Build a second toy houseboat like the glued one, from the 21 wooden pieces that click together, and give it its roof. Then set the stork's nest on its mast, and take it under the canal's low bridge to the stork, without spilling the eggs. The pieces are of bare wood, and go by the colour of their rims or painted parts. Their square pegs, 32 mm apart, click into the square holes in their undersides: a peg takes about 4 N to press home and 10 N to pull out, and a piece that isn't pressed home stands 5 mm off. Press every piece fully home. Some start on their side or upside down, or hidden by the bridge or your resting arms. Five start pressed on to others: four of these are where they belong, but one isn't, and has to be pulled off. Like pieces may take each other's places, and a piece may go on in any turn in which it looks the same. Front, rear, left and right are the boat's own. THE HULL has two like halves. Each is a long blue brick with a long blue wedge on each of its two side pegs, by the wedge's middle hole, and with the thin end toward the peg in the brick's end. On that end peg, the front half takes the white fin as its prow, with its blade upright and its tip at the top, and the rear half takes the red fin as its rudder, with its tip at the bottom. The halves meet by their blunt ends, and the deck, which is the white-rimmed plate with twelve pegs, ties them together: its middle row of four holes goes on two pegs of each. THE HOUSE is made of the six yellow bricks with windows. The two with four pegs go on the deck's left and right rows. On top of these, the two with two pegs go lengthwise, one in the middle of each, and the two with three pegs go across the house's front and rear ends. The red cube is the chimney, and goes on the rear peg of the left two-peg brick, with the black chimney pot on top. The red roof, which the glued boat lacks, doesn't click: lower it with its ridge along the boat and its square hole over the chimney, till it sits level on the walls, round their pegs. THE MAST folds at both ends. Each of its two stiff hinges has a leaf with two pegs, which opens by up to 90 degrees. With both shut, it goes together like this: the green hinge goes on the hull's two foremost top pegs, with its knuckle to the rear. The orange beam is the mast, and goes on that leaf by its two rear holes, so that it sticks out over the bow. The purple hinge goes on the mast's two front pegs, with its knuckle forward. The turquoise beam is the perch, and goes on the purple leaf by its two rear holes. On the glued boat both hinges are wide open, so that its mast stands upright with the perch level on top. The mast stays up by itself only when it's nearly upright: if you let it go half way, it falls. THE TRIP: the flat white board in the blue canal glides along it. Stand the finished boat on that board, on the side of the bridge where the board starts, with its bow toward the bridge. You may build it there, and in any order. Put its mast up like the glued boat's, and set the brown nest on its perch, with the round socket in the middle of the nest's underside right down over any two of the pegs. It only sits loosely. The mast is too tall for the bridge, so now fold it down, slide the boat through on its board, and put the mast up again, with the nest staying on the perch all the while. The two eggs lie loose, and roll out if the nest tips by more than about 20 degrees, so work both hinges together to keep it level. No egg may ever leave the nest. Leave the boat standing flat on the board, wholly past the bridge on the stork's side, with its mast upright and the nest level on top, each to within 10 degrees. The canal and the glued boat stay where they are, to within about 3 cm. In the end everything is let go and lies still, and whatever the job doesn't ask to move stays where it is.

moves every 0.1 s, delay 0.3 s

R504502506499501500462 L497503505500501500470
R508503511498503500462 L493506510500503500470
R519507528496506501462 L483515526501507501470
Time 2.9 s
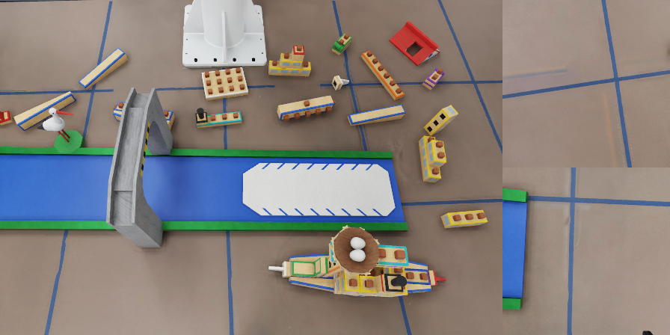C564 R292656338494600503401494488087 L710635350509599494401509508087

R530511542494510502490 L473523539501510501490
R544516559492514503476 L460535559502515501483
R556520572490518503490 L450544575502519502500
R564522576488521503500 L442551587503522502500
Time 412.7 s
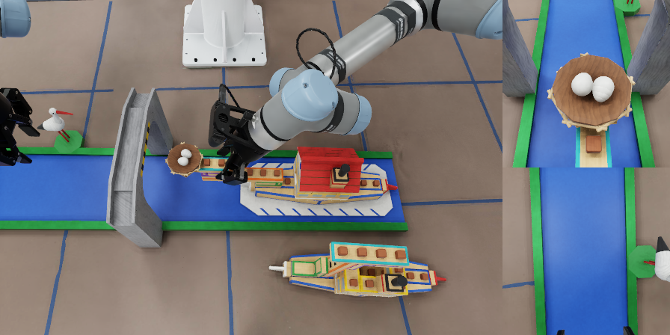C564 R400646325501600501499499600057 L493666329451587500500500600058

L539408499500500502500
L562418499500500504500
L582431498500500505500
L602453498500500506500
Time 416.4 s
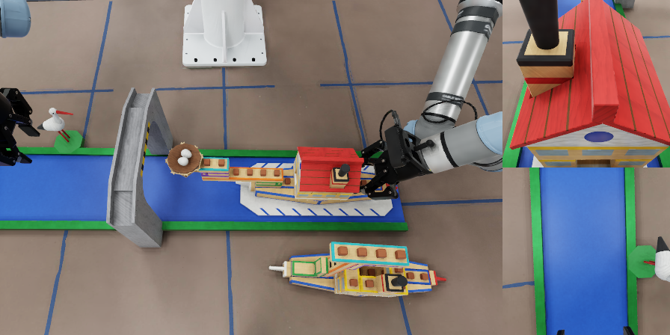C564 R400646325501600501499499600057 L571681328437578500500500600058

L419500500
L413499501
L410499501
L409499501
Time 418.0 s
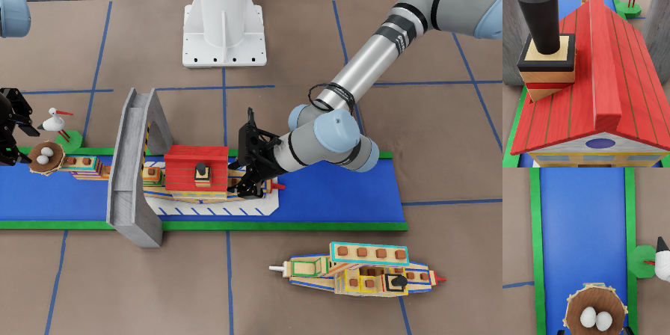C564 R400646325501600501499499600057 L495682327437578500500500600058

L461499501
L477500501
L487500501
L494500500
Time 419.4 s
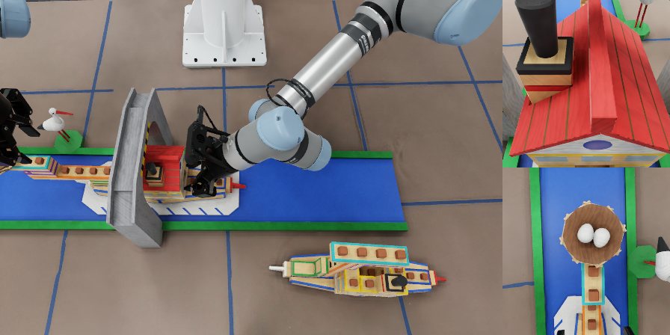C564 R400647325501600500499500600057 L473681327437578500500500600058

R489554503 L539423498
R492550502 L538412498
R496540501 L534412499
R498531501 L531414499
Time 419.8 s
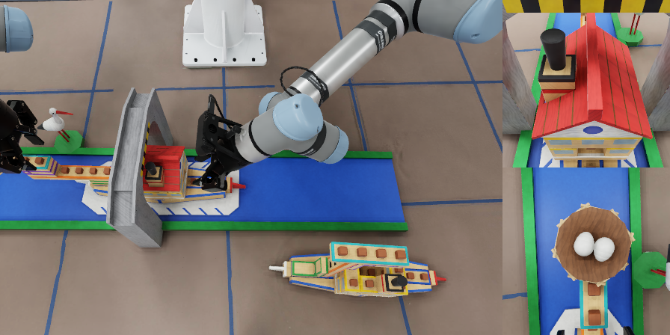C564 R396658326501600500500500600057 L480670327437578500500500600058

R499521501 L525431500
R499513501 L519446500
R499507501 L513465500
R499504500 L509479500
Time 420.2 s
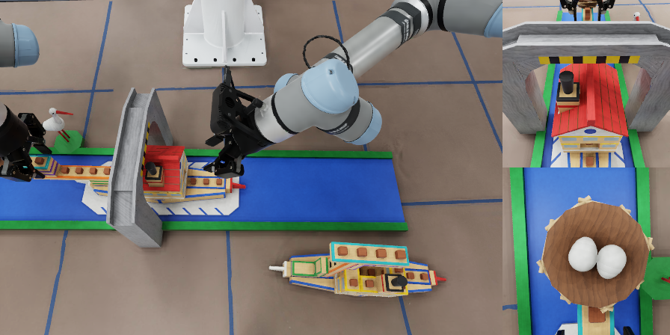C564 R395668326501600500500500600057 L487650327437578500500500600058

R499502500 L506489499
L505495499
L504498499
L503499499
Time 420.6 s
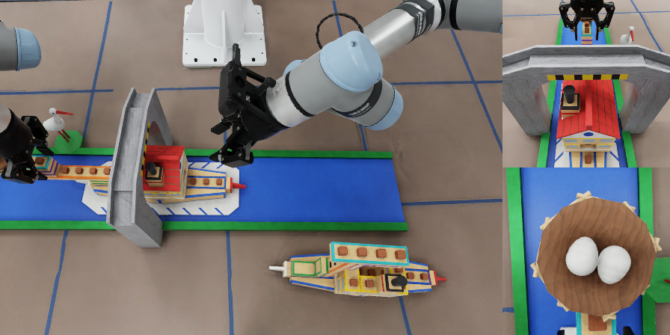C564 R395670326501600500500500600057 L490639327437578500500500600058

L503499499
L503499499
L502499499
L502500499
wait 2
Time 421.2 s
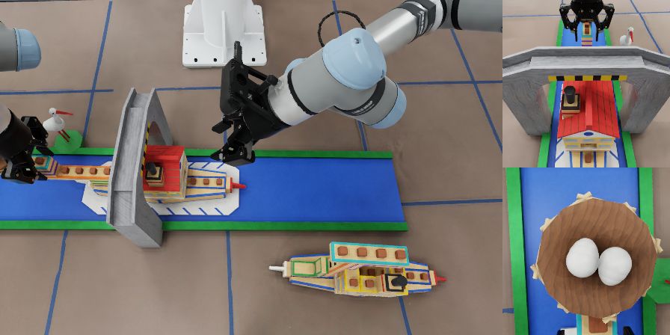C564 R395670326501600500500500600057 L491639327437578500500500600058

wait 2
R501500500500501500460
R501500500500501500460
R501500500500500500460
hold
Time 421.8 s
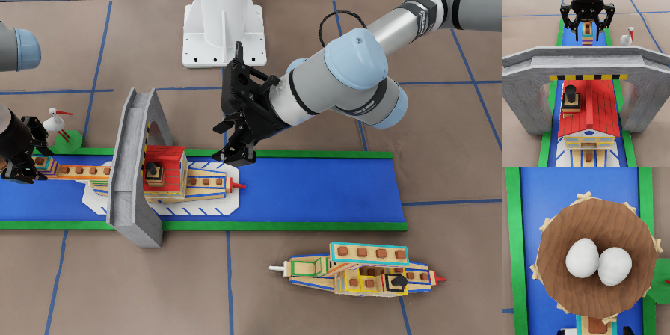C564 R395671326501600500500500600057 L491638327437578500500500600058

R500500500500500500460
R500500500500500500468
R500500500500500500468
R500500500500500500468
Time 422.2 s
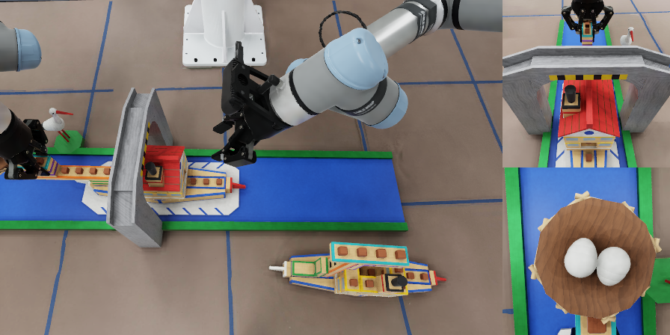C564 R395671326501600500501500600032 L491638327437578500500500600058

R494499500
R489498500
R475497500
R463496500
R448496500
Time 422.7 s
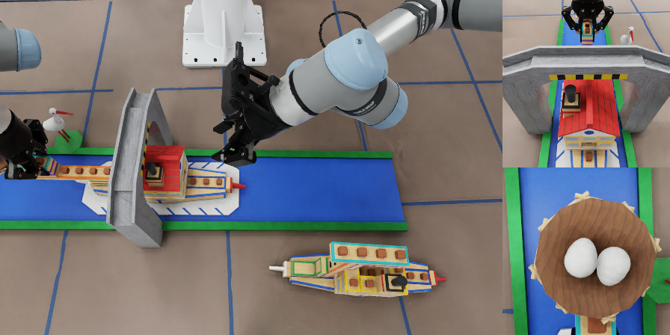C564 R395671326501600500500500600032 L491639327437578500500500600058

R436497500
R426498500
R419498500
R415499500
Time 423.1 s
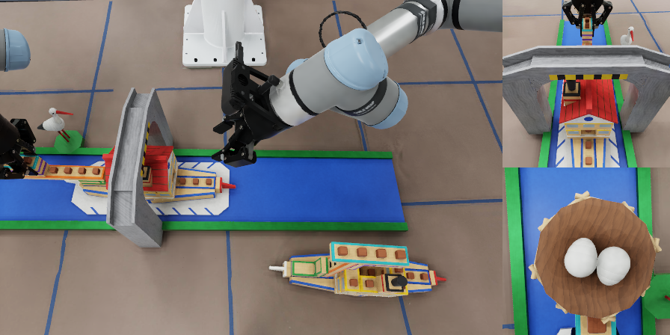C564 R387670326500600501501499600032 L491639327437578500500500600058

R413499501
R412499501
R411499501
R411500501
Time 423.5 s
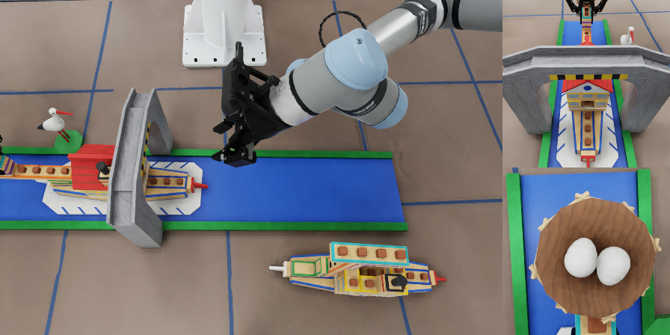C564 R368670326501600501500499600032 L491639327437578500500500600058

R411500501
R414500501
R417500501
R431500501
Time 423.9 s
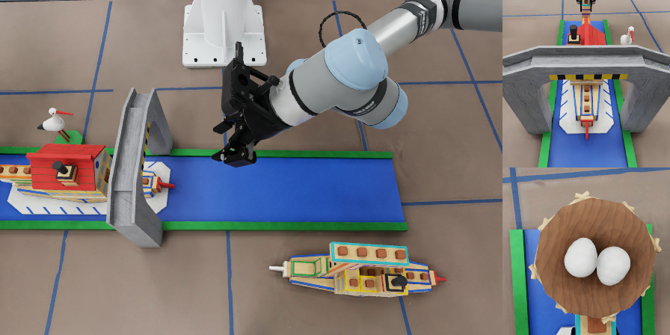C564 R347670326501600501500499600032 L491639327437578500500500600058

R445499501
R464499500
R478499500
R488499500
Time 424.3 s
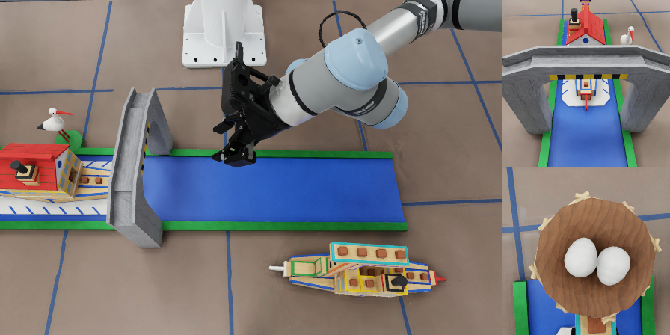C564 R326670326501600501500499600032 L491639327437578500500500600058

R494499500
R497499500
hold
hold
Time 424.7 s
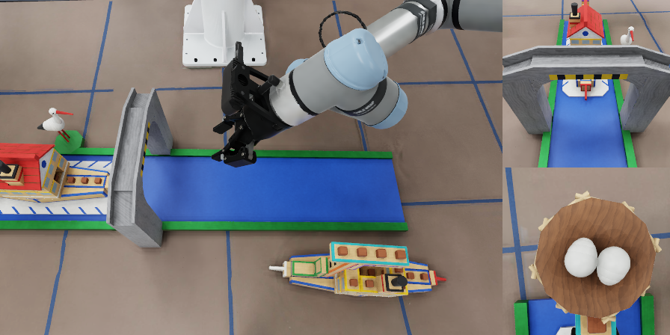C564 R321670326501600501500499600032 L491639327437578500500500600058

hold
hold
hold
R503494500
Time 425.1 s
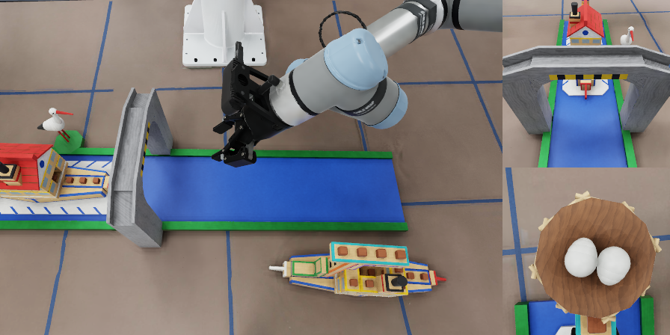C564 R320670326501600501501499600032 L491639327437578500500500600058

R505488500
R509477500
R513468499
R518462499
R521459499
R525458499
R527459499
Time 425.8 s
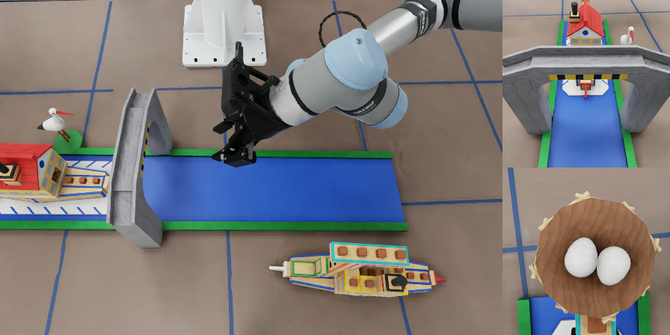C564 R322666326501600501501499600032 L491639327437578500500500600058

R530460499
R532462499
R535464499
R537466499
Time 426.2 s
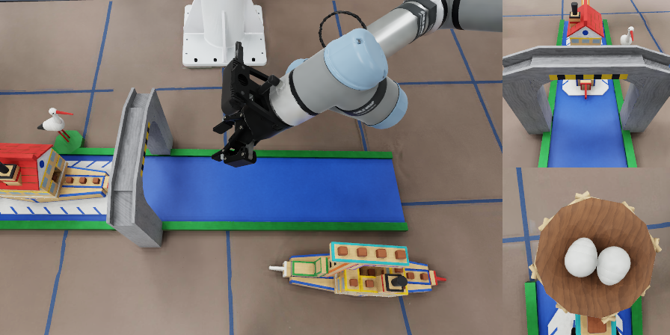C564 R327656326501600501501499600032 L491639327437578500500500600058

R539469498
R541471498
R544474498
R545477499
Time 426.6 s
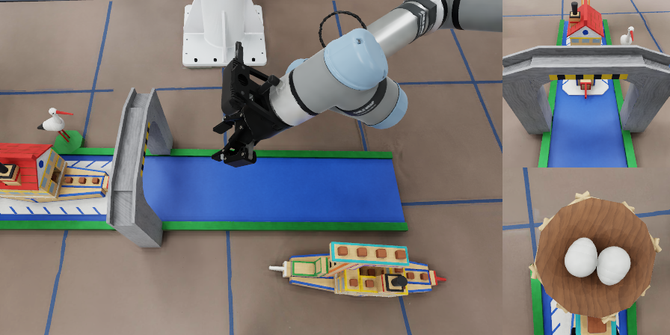C564 R335647326501600501501499600032 L491639327437578500500500600058

R546480499
R547483499
R549486499
R550488498
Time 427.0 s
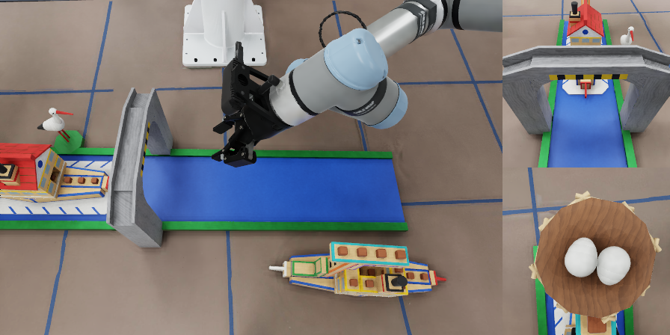C564 R345641326501600501501499600032 L491639327437578500500500600058

R550492498
R551495498
R551499499
R551502499
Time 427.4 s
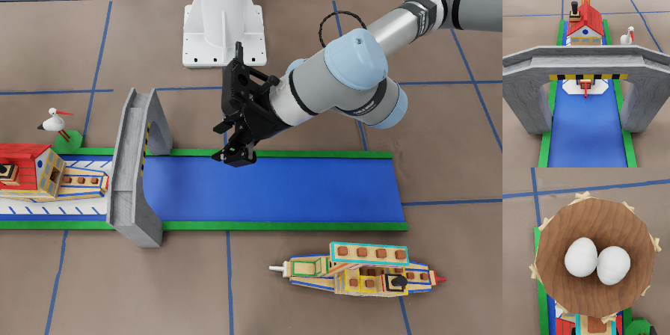C564 R356638326501600501501499600032 L491639327437578500500500600058

R545504499
R540505499
R529504499
R520502499
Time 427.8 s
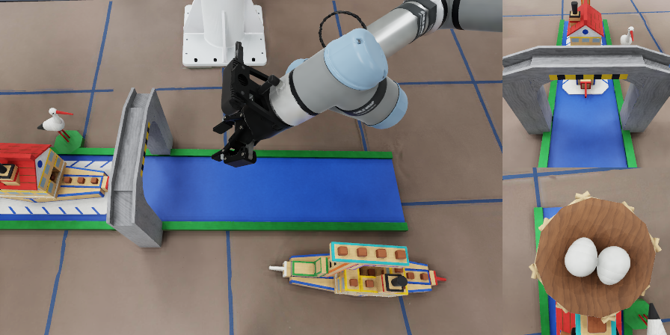C564 R367637325501600501501499600032 L491639327437578500500500600058

R512501499
R507500500
R505500500
R504500500
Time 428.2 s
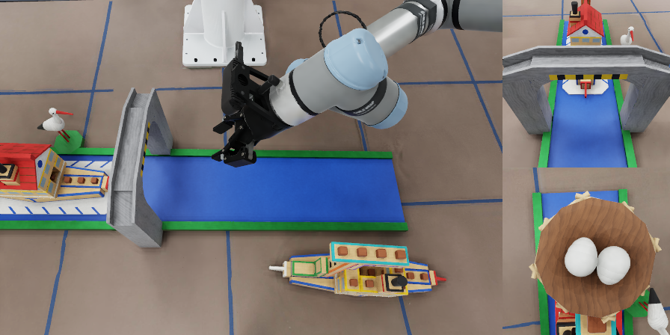C564 R374638325500600501501499600032 L491639327437578500500500600058

R503499500
R503499499
R503499499
R503499499
R503499499
R503499500
R502500500
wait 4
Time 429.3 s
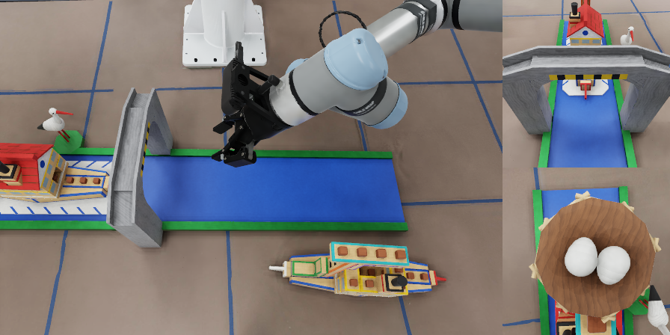C564 R376638325501600501501499600032 L491639327437578500500500600058

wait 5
R500500500500500500525
R500500500500500500525
R500500500500500500525
R500500500500500500525
R500500500500500500519
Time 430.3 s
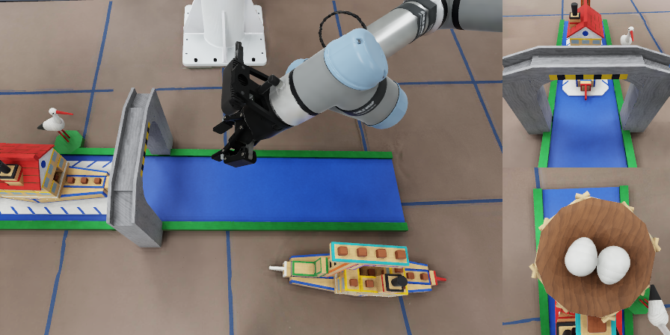C564 R376638325501600500500500600032 L491639327437578500500500600058

hold
hold
hold
hold
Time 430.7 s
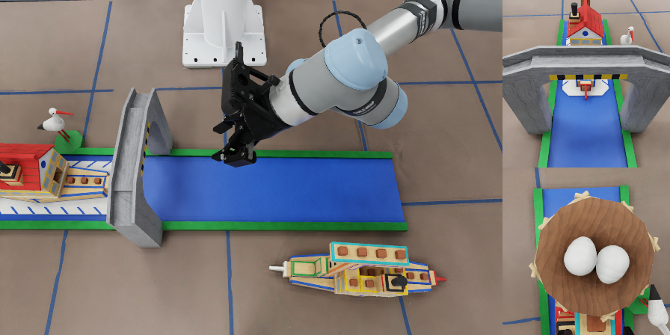C564 R376638325501600500500500600057 L491639327437578500500500600058

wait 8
R500495500
R500489500
R499473500
R499459499
R499446499
R500438499
R500433500
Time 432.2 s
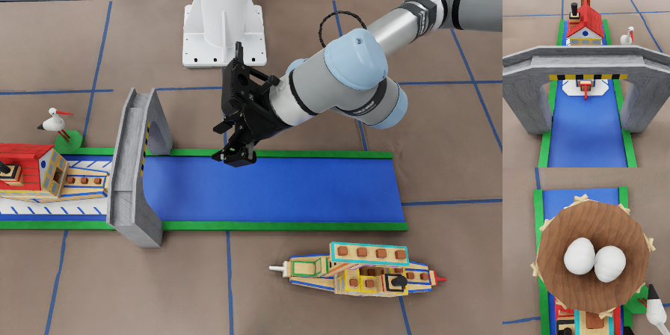C564 R376636326501600500500500600057 L491639327437578500500500600058

R500431500
R500442500
R499452500
R500468500
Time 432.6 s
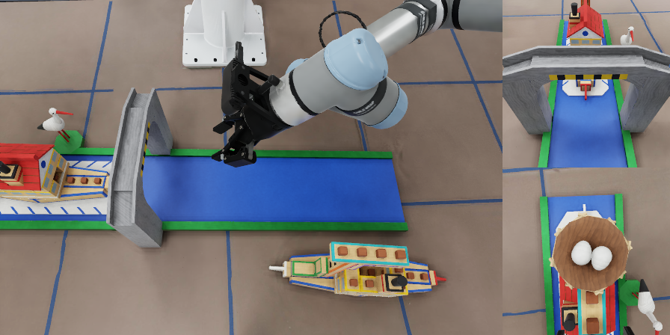C564 R376622325501600501500499600057 L491639327437578500500500600058

R500480500
R500489500
R500494500
R500497500
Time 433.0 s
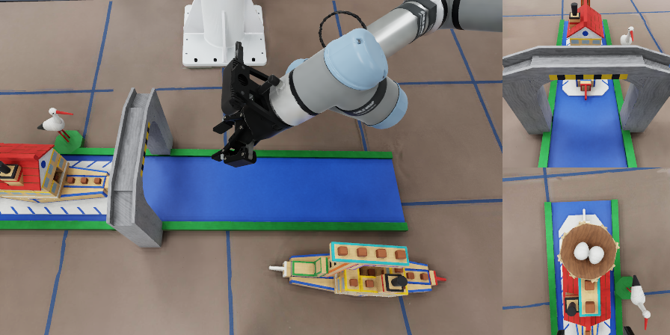C564 R376611325501600501500499600057 L491639327437578500500500600058

R500498500
hold
hold
hold
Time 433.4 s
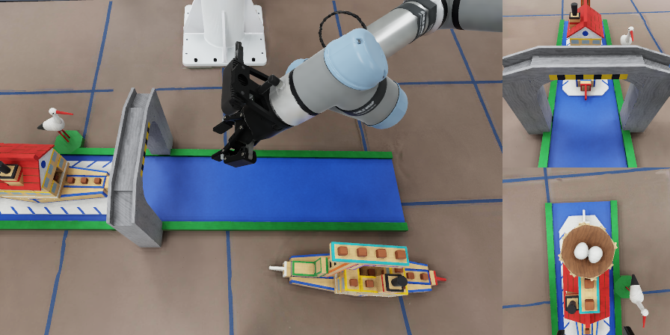C564 R376609325501600500500500600057 L491639327437578500500500600058

hold
hold
hold
hold
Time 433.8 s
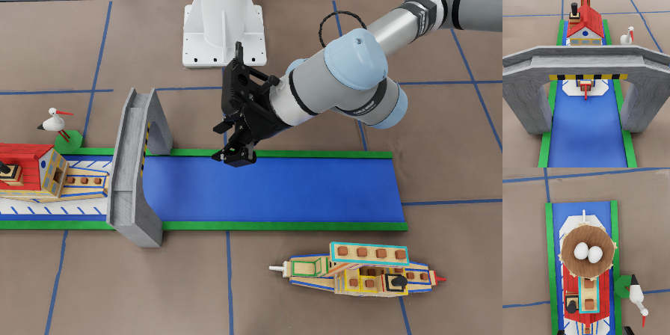C564 R376608325501600500500500600057 L491639327437578500500500600058

hold
hold
hold
hold
